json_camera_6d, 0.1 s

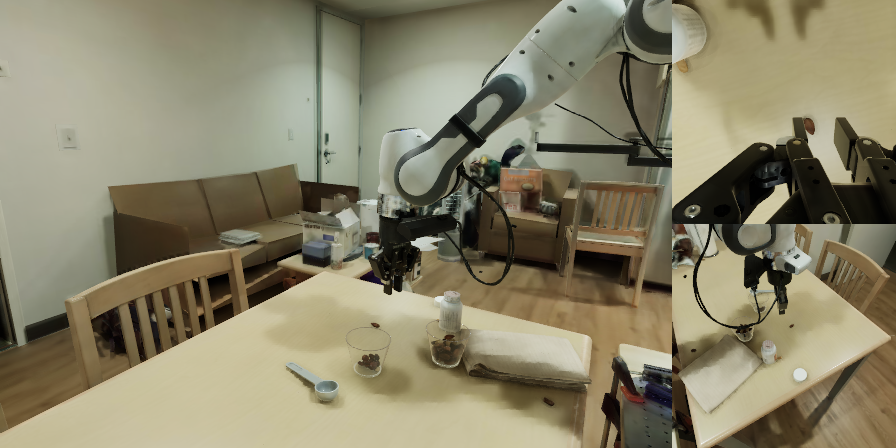R 128 142 911, -2 96 26, -80 14 -58, 27. Camera 471, 0 -97 -24
{"arm": {"position": [0.128, 0.142, 0.911], "rotation": [0.594, 0.221, -0.773, -0.804, 0.145, -0.576], "gripper": 0.027}}

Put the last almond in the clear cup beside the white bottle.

{"arm": {"position": [0.109, 0.140, 0.928], "rotation": [0.711, 0.172, -0.682, -0.703, 0.175, -0.689], "gripper": 0.027}}
